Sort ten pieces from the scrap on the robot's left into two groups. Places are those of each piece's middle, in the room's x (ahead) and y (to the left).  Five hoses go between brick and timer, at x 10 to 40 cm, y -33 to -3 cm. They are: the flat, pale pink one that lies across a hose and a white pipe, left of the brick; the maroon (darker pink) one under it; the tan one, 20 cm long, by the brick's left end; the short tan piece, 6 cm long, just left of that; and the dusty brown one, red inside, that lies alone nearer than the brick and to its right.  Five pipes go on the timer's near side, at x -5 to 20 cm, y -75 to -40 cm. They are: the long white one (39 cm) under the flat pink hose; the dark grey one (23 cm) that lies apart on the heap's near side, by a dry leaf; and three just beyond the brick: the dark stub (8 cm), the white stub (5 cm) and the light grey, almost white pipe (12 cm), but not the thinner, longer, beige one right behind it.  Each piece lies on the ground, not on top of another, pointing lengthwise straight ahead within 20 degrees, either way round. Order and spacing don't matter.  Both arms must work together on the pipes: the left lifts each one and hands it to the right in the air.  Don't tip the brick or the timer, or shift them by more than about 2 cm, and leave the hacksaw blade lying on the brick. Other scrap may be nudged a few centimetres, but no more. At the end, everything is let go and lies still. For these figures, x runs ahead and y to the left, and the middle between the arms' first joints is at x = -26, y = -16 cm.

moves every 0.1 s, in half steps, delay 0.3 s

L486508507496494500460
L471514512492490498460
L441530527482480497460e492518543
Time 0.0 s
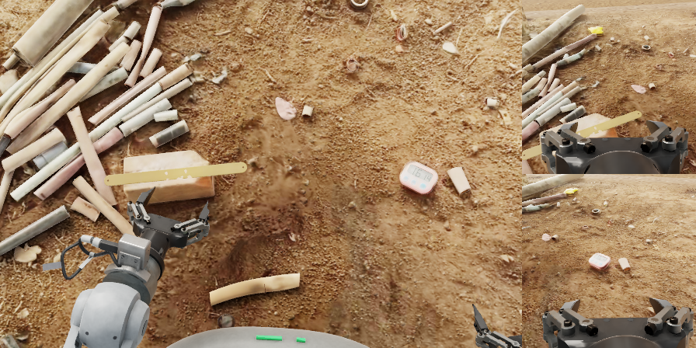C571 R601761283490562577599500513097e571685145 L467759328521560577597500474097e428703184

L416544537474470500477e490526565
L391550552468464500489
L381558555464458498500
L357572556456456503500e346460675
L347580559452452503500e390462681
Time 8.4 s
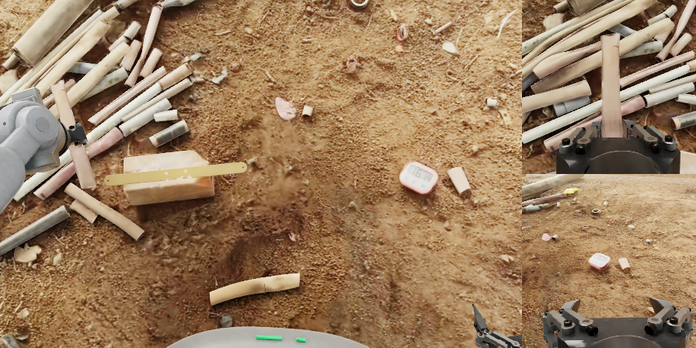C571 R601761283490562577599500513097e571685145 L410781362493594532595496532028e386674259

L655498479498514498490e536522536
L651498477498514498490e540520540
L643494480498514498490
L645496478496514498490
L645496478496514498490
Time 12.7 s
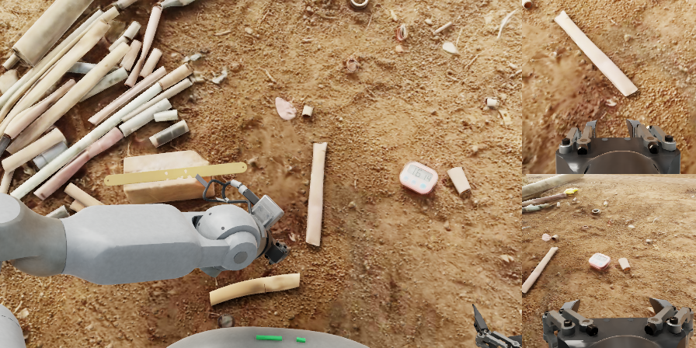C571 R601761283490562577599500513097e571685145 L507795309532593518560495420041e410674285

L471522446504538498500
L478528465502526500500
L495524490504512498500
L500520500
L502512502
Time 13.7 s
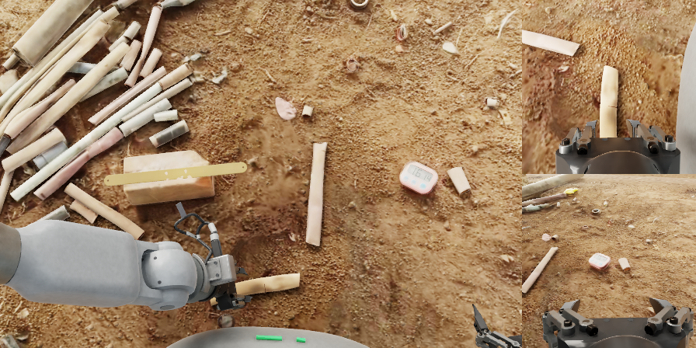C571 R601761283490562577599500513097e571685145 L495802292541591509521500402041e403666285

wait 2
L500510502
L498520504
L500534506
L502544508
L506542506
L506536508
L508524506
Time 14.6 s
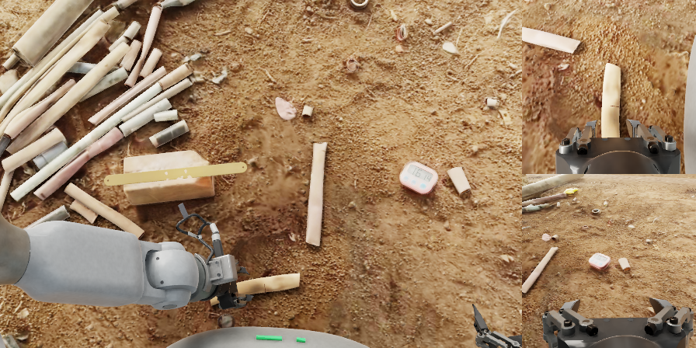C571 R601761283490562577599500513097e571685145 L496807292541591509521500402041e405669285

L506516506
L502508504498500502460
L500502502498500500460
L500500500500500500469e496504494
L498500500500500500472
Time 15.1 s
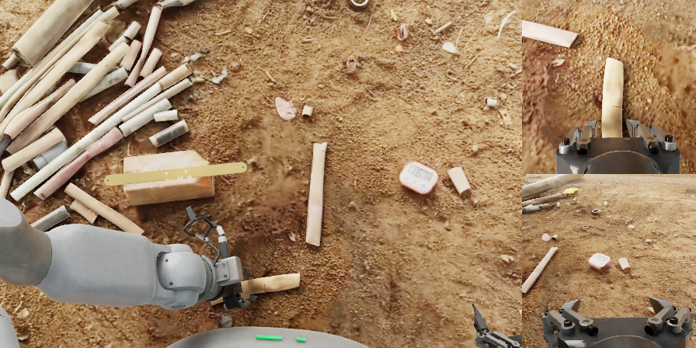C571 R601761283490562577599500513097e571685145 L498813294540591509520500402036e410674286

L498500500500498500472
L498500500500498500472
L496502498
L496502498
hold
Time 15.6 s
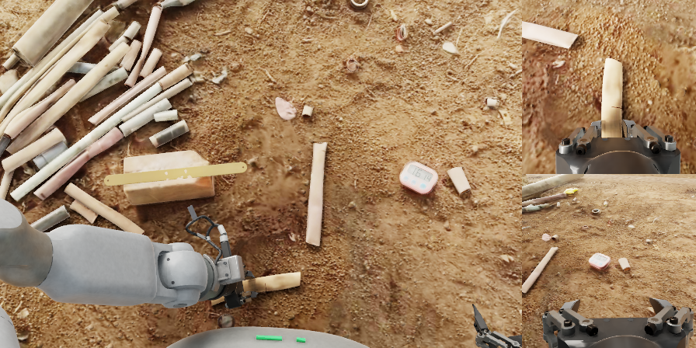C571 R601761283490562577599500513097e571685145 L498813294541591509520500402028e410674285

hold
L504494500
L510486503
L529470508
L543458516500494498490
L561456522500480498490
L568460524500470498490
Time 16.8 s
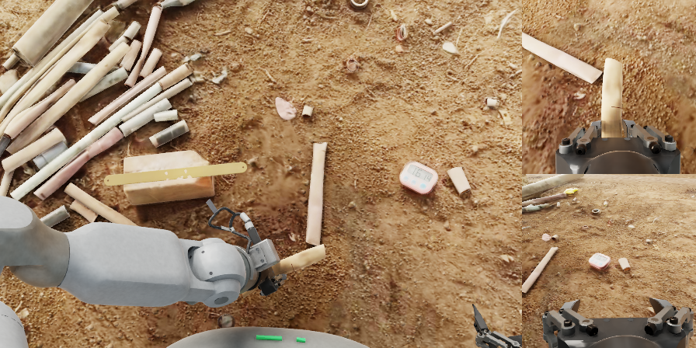C571 R601761283490562577599500513097e571685145 L514804302537591521547501412028e415679284

L565496546498430498490
L563500542500434498490
L557504543500436500490e608556456
L540516532498450500490e596542460
L531522524498460500490
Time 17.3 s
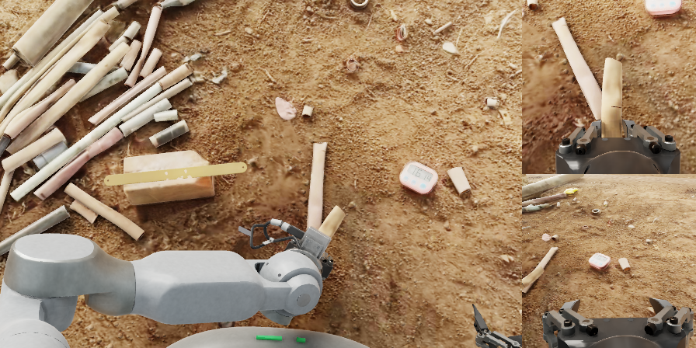C571 R601761283490562577599500513097e571685145 L531802313520590539589500455028e432696276

L507530518500476502490
L504530508500488500490
L494524504
L496512502
L502504502500500500514
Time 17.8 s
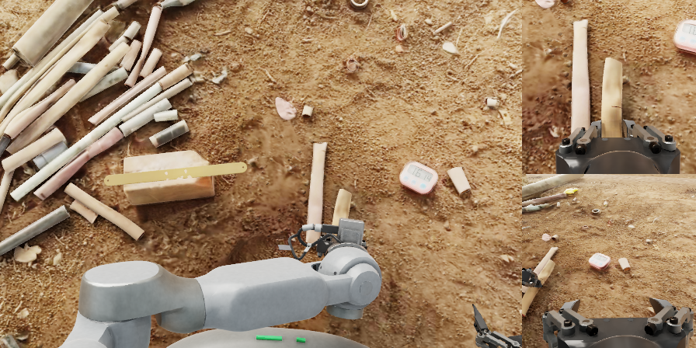C571 R601761283490562577599500513097e571685145 L541806320506590543599499488028e452704269

L502504502500500500513
L500502502500500500511
hold
hold
hold
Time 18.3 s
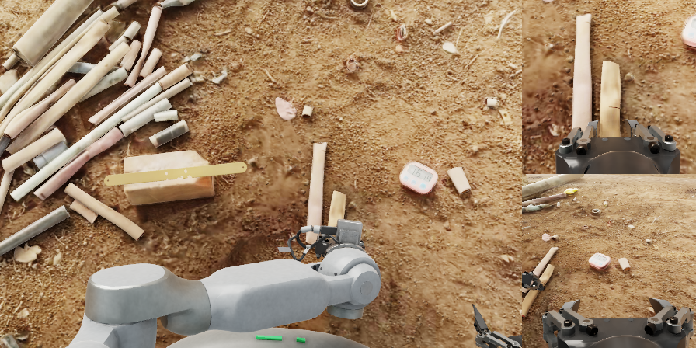C571 R601761283490562577599500513097e571685145 L540809320505590543599500489038e454704268

L500488494
L499476490
L483460485500496498500
L467450482500492496500
L435448486500482494500
L417448489500476494500
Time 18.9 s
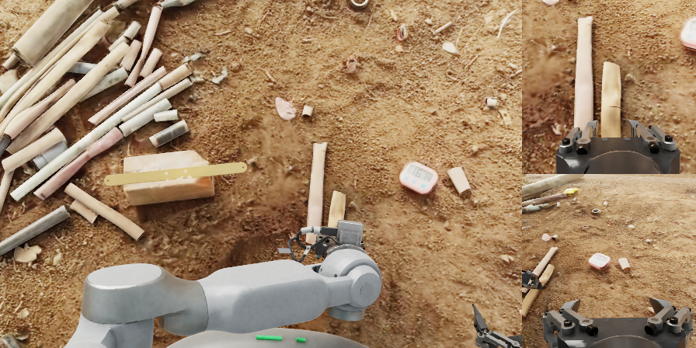C571 R601761283490562577599500513097e571685145 L539806319504590543599500490039e451704268

L390458500500470492500
L380466505499466490500
L366472510498462492500e403494452
L372472507498464492500e411492447
L370476509500464492500
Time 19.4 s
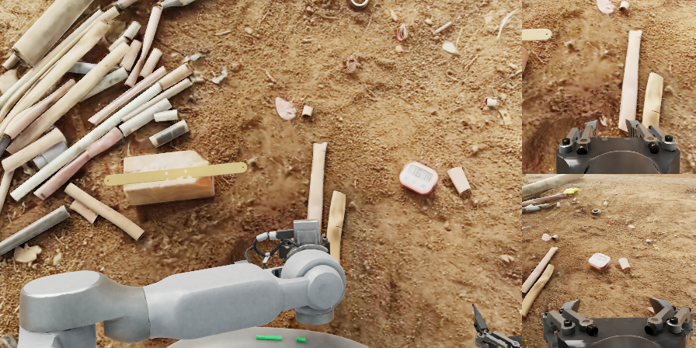C571 R601761283490562577599500513097e571685145 L517795318499590544599496511039e432703264

L366480512500462492500
L366486512500462492500
L366490512500464494500
L364496512500464494500e437474448
L365496514500464494500e443474445
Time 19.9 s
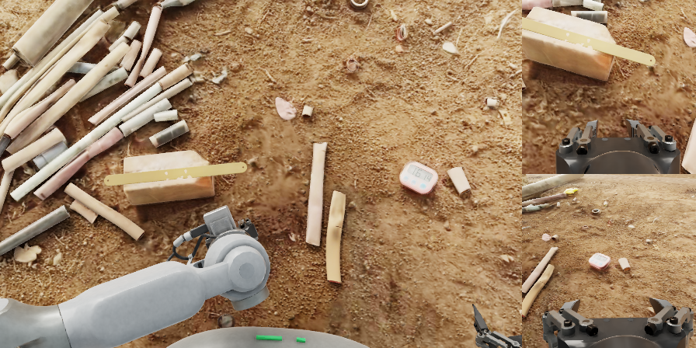C571 R601761283490562577599500513097e571685145 L482790322490591541590491543039e409699253

L362500510500462492500
L363500514500462494500
L373512515500466496500
L385524517500470496500
L410536511500478496500e495502476
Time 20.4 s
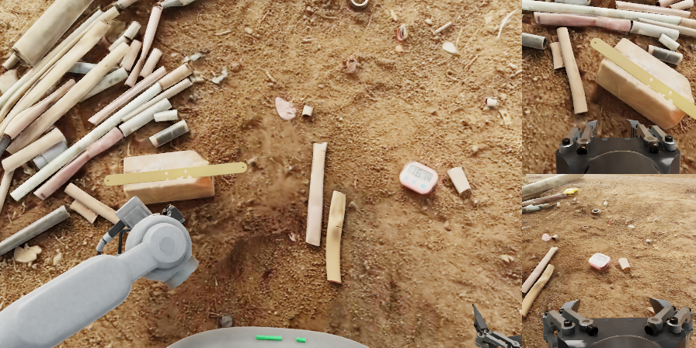C571 R601761283490562577599500513097e571685145 L448790325483592535570486570039e394692242

L431540512500484500500e507512484
L466536506498492500500
L484524505
L496510506
L500504504
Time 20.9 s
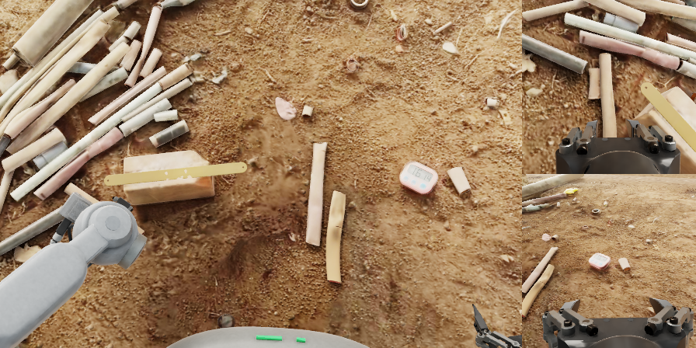C571 R601761283490562577599500513097e571685145 L425796328479592532555484582039e390689237

hold
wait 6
L500510502500498500500
L498520506
L492534508500496500500
L487542511500494500500
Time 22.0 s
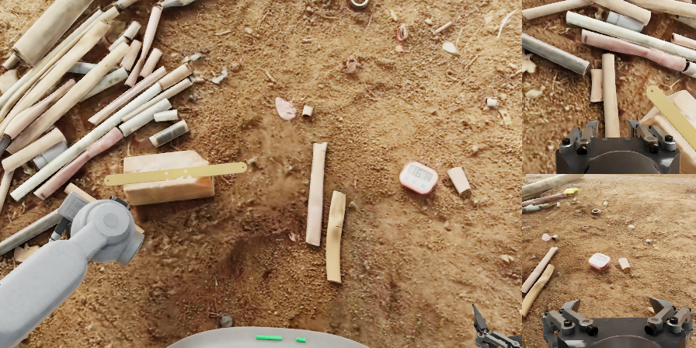C571 R601761283490562577599500513097e571685145 L424799329479593531554484583039e392691238

L487542511
L487536511
L488524507
L490516503
L496508502500502502460
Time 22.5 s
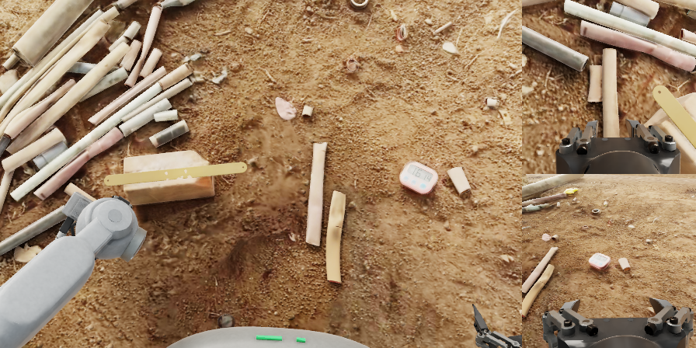C571 R601761283490562577599500513097e571685145 L423807332479593531551484584039e396694240

L498504502500502502460
L498502500500500500471
L498500500500500500476
L498500498500500500476
L498500498500500500476
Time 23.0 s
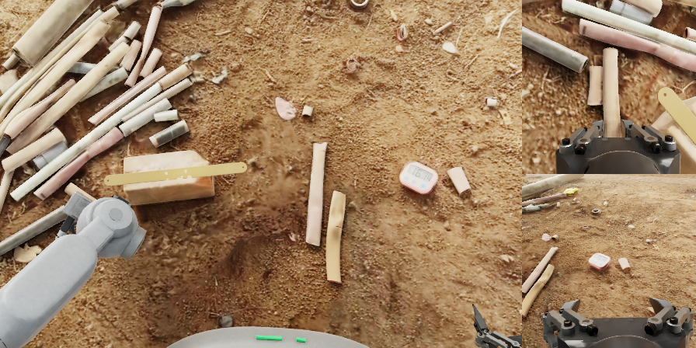C571 R601761283490562577599500513097e571685145 L422810333478593531552484584024e397695240

L502490496
L504480492
L511450489500504500490
L519428487502506500490
L536398492504516500490
L548382491502524500490
L564376496502532500490e463462490
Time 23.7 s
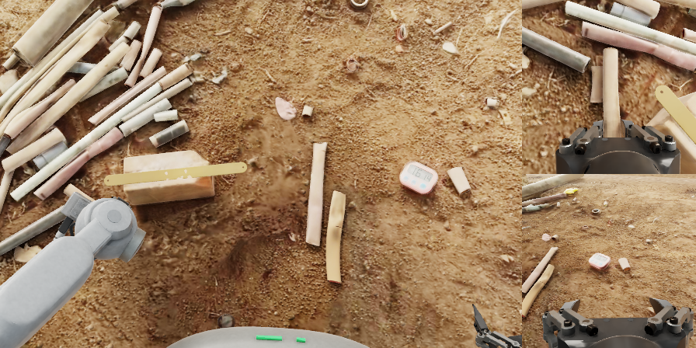C571 R601761283490562577599500513097e571685145 L423804331478593530553485584024e394692239

L578382497504536498490e474470496
L598410496504538498490
L610436496502538500490
L636468492502540500490
L648486491502538500490
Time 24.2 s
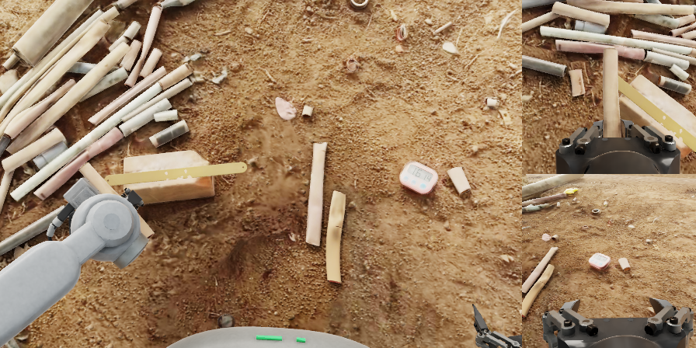C571 R601761283490562577599500513097e571685145 L437778329486592536571484569024e387685238

L651498485500538500490
L648496489502538500490e570554528
L638506490502538500490e571548524
L632516490500536500490
L604546494500536502490
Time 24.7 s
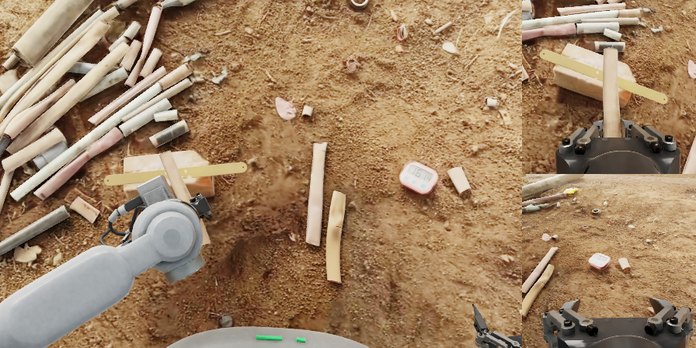C571 R601761283490562577599500513097e571685145 L472772326499592539590484540024e396692246

L582570495502536500490
L542608494500534504490
L524628497500534504490
L506626498500526504490e526514500
L498614496498520504490e528516498
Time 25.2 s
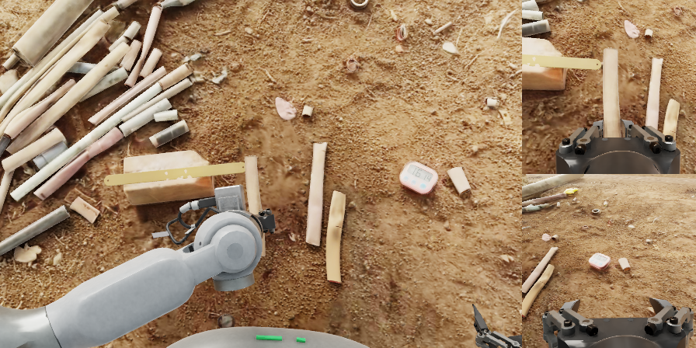C571 R601761283490562577599500513097e571685145 L501782324513591539598482508024e410700252

L498582496498510502490
L492558498
L494530502
L496516500
L498506502502502502514
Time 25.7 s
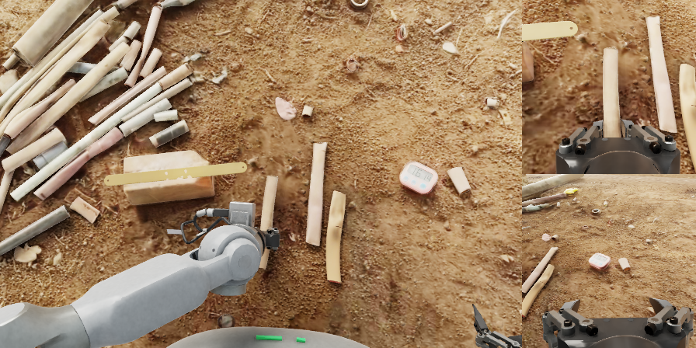C571 R601761283490562577599500513097e571685145 L504807323519591536598483490024e416703253

L500502502500502502513
L500500502500500500511
hold
hold
hold
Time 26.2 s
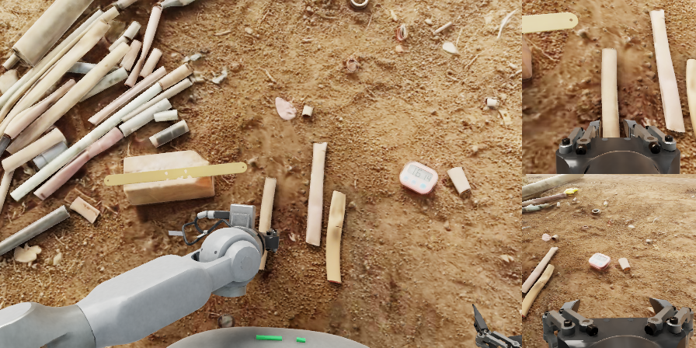C571 R601761283490562577599500513097e571685145 L504810323519592536598484489034e417703253

L494488496
L491476490
L475454489500504500500
L461442488502508502500
L424436502504514504500
L408438505502518504500
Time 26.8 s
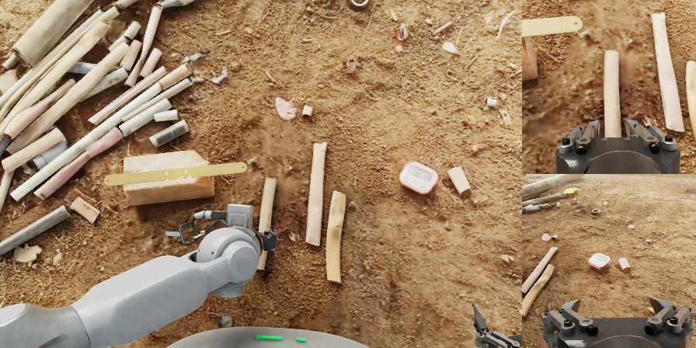C571 R601761283490562577599500513097e571685145 L502807322519592536598484489035e414702252

L379444521502520508500
L377448527504522508500
L368454532505524510500
L367458530505524510500
L365464530505522510500e436402502
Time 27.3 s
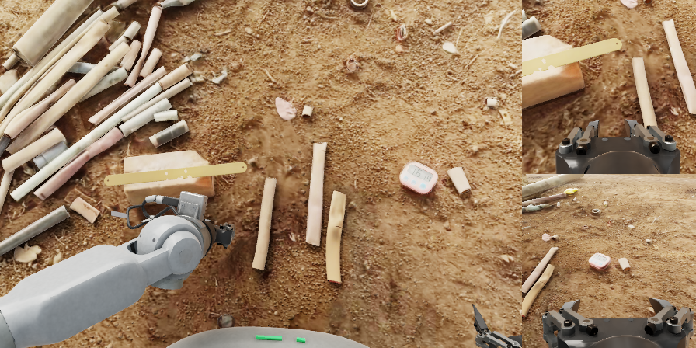C571 R601761283490562577599500513097e571685145 L479794323519592534596489475035e394688251

L363472524503522510500e446406499
L355486528503522510500
L351498529503522512500
L349510529503520512500
L350514531503520510500
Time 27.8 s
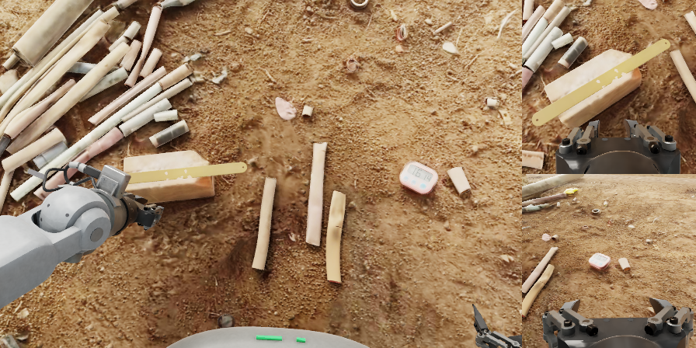C571 R601761283490562577599500513097e571685145 L447785330521592533589497455035e378666251

L347524529503520512500
L344528531503520512500
L361536528503518510500
L372542531503514512500
L413546523500510508500
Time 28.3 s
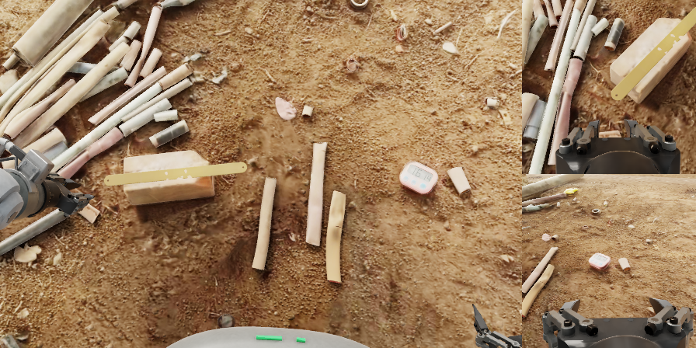C571 R601761283490562577599500513097e571685145 L412788337520593532577504437035e374657251

L437542522500506506500
L467532514
L484522509
L496510504
L500504502
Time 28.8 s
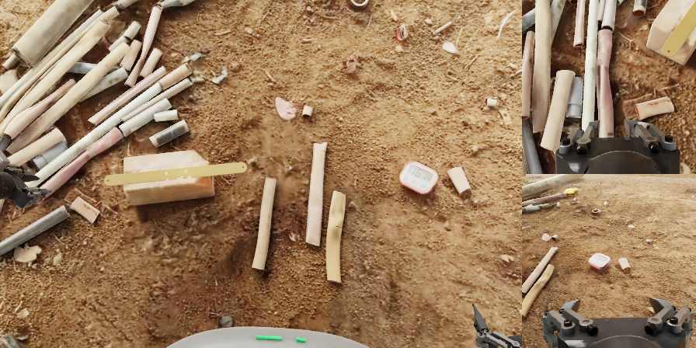C571 R601761283490562577599500513097e571685145 L390797343519593531570510429035e378662256

hold
hold
hold
hold
hold
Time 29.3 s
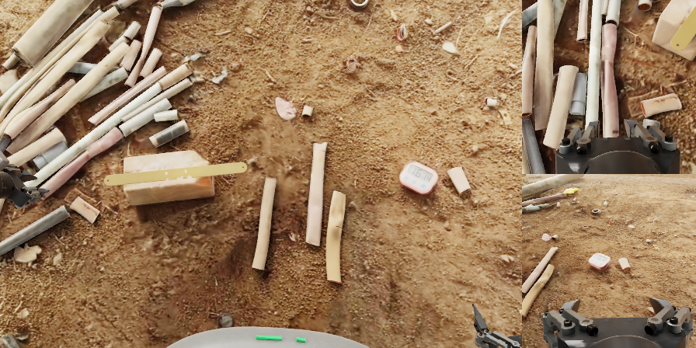C571 R601761283490562577599500513097e571685145 L388799344518593531570510429035e380665258

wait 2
L502510504
L504520506
L507532510
L503536512
L501532510
L496526508
L496522506
L498522506
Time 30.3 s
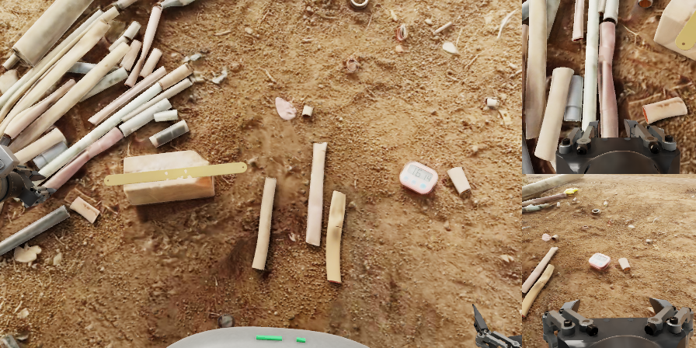C571 R601761283490562577599500513097e571685145 L391806346518593531569510428035e385670261

L498514504
L496508502
L496504502502500500464
L500504500500500500464
L500502498500500500473
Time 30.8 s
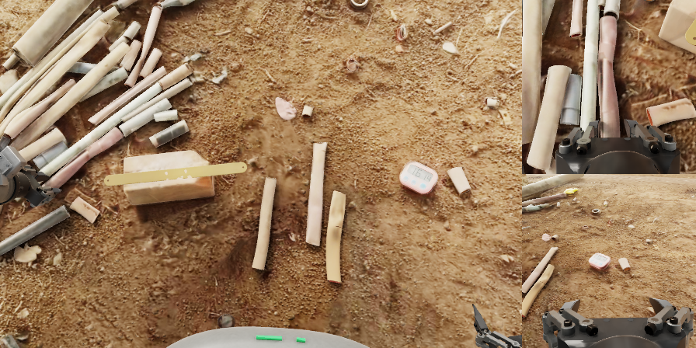C571 R601761283490562577599500513097e571685145 L391811347518593531569510429035e389674264

L498502498500498500473
L498502498500498500473
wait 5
L502492494
L506480492
L523452485
L541430486502498498490
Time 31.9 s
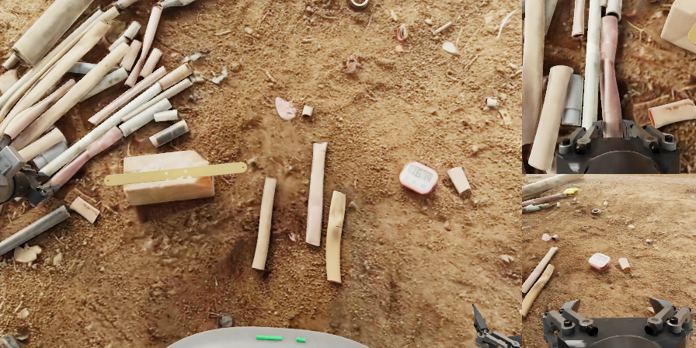C571 R601761283490562577599500513097e571685145 L391811348518593532570511429027e389674263

L571408480502494496490
L593398477502490494490
L619402473502488494490
L631416470502486496490
L648444463500488494490
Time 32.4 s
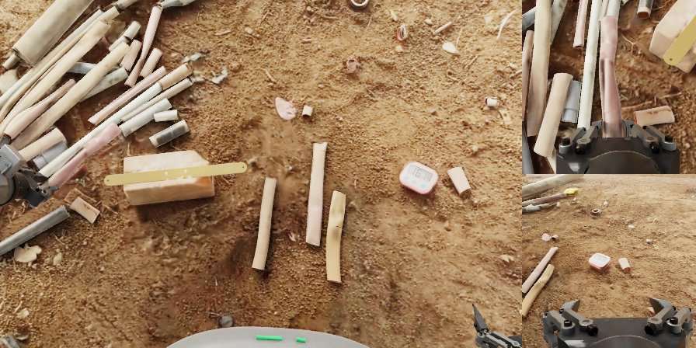C571 R601761283490562577599500513097e571685145 L396796343514593533574512434027e378663256

L652464463500486496490
L654482459502484496490
L666490458502486494490
L660496455500484496490
L658494461502484496490
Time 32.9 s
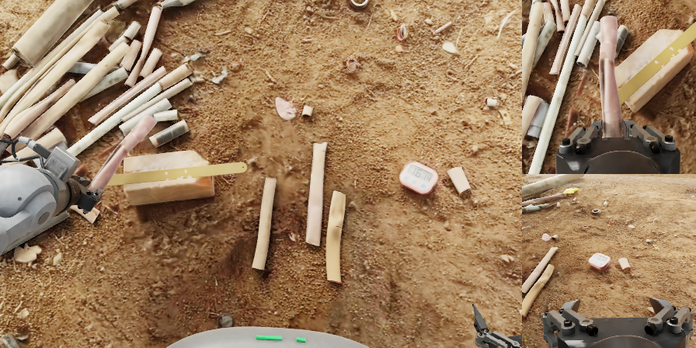C571 R601761283490562577599500513097e571685145 L425782336509593536584512447027e375659250

L658494459502484496490
L654494459500482496490
L654498461500482496490e586580535
L650502463502482496490e594574541
L636522466502484498490
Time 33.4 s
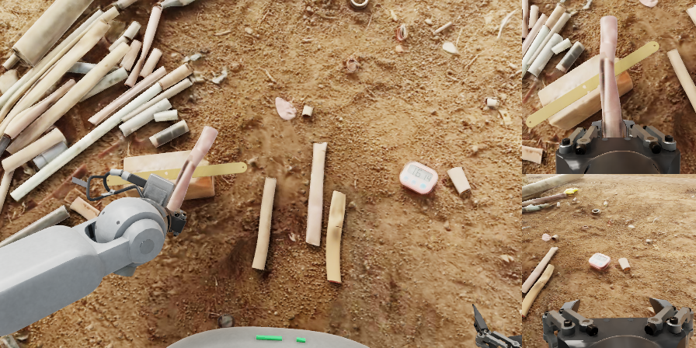C571 R601761283490562577599500513097e571685145 L463782326503593537592512462027e387678254

L626544465500482498490
L606574468498480500490
L598592470498480500490e618558499
L571598478500484502490e602544494
L555592483500488502490
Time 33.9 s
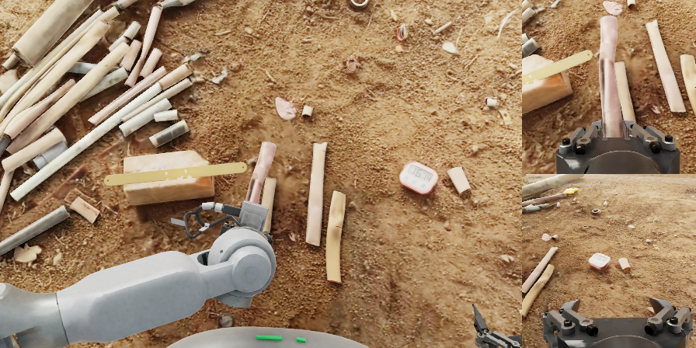C571 R601761283490562577599500513097e571685145 L498787317500592538597510478027e412698259

L527574490500490502490
L514556495500494502490
L500534502
L498520502
L500508502500500500514
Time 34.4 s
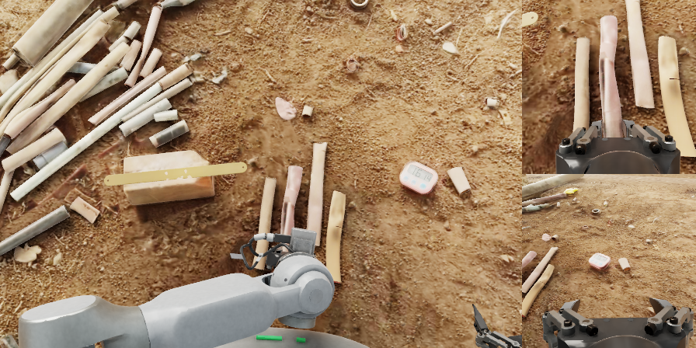C571 R601761283490562577599500513097e571685145 L514807312495592538599510489027e434708257

L500504502500500500513
L502502502500500500512
hold
hold
hold
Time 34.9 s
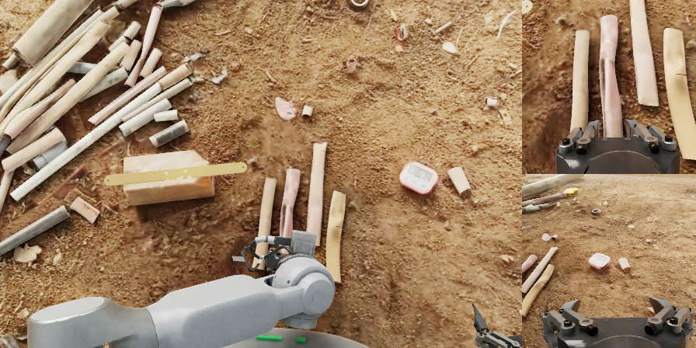C571 R601761283490562577599500513097e571685145 L514811312494592538599511490037e437708257

hold
L500486496
L502474492
L483456485500504498500
L465448480500508498500
L425448486500512498500
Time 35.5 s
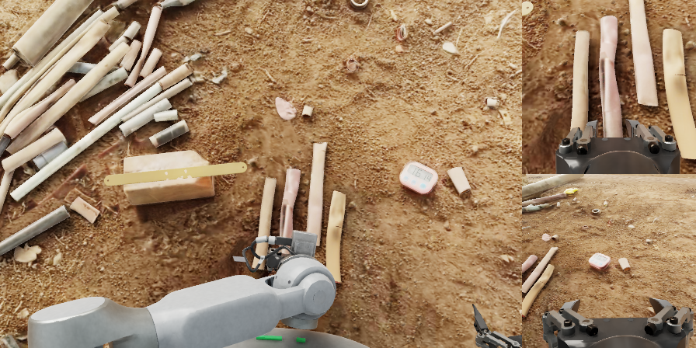C571 R601761283490562577599500513097e571685145 L514809312494592538599511490039e435708257

L407450487498518496500
L376460497498520498500
L370466500498522496500
L362470502498524496500
L358470504500524498500
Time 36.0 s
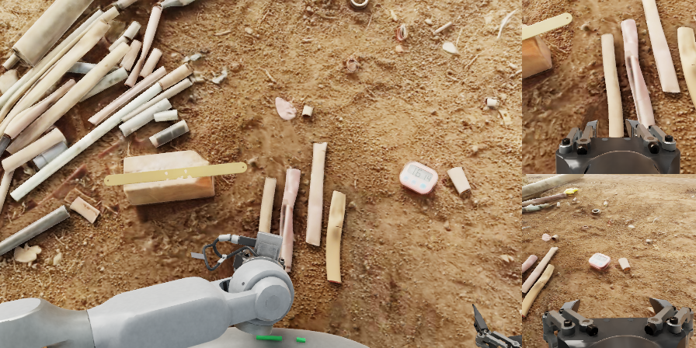C571 R601761283490562577599500513097e571685145 L497799309499593537597510479039e414700255

L360472504500524498500
L360474500498524498500
L356478502498524500500
L354484502498522500500
L352492503498522500500
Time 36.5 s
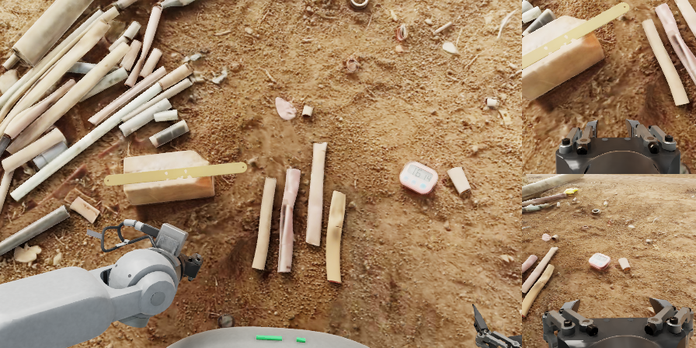C571 R601761283490562577599500513097e571685145 L462792309510593534591506458039e384675251

L344496507500522500500
L342500507500522500500
L340502505498520502500
L338502505498520502500
L340500507498520502500
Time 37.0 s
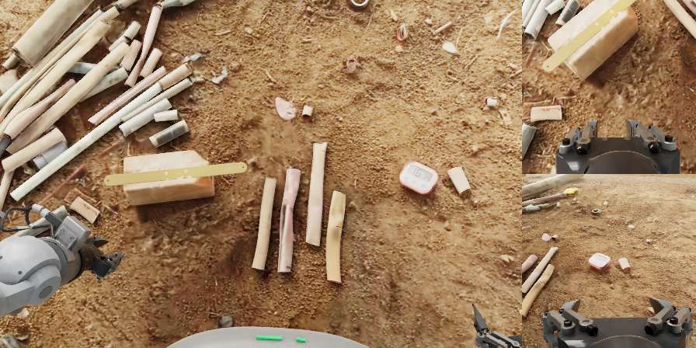C571 R601761283490562577599500513097e571685145 L424789309521593529578503437039e370650244

L334502508498520502500
L336502509500522502500
L344514509500520504500
L364526508498516502500e517560513
L402538508498512502500e523570517
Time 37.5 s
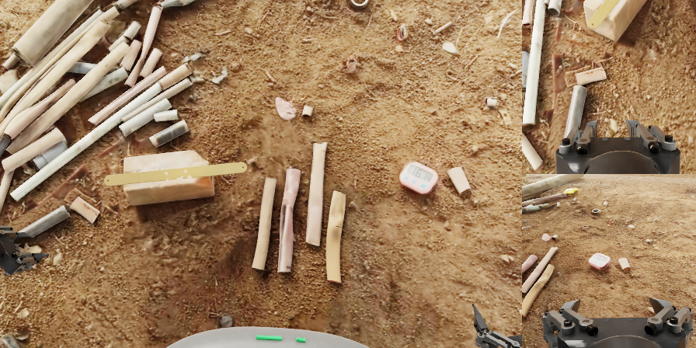C571 R601761283490562577599500513097e571685145 L391790309527593523564500424039e368645242

L426542510500506502500
L464532508
L482522509
L494508504
hold
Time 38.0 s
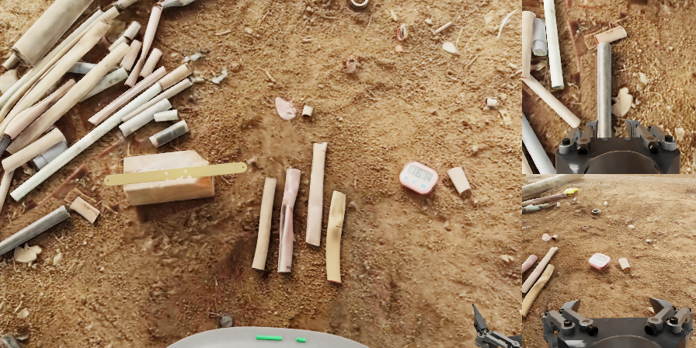C571 R601761283490562577599500513097e571685145 L368797310530594518554499416039e372657246

hold
hold
L500510504
L502520506
L506536506
L504542506
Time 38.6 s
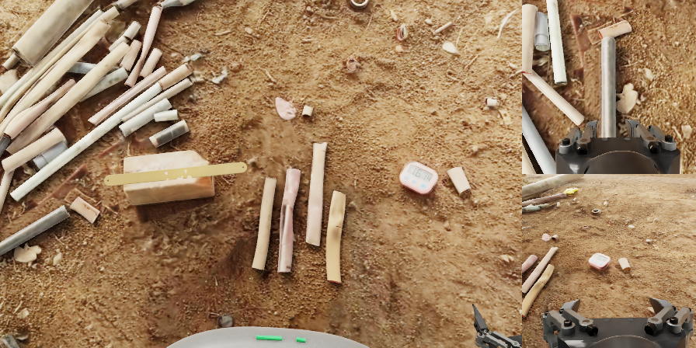C571 R601761283490562577599500513097e571685145 L366800311529594519554500416039e374661248

L504540506
L502534508
L500522504
L500514502
L498506500500502500460
